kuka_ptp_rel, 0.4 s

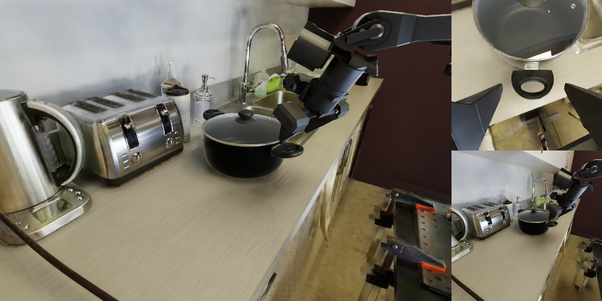R joints 16 109 105 -62 16 32, 444 80 154, 45 -16 -88, -33 -94 0, 86. Camera 281 609 376, 50 -74 -45, -83 -56 1

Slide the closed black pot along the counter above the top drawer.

PTP_REL {A1 -0.14, A2 -0.59, A3 -4.75, A4 4.12, A5 -0.03, A6 -0.10}
GRIP(85.8)
